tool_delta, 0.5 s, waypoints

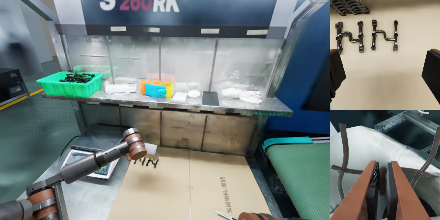R 508 789 136, 54 53 65, 72 11 -68, 6. L -84 593 598, 13 86 49, 97 0 -25, 67. Base. Camera 714, 0 47 88, 100 -1 0

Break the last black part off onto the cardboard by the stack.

R493498508503501501494 L500500500500500500499
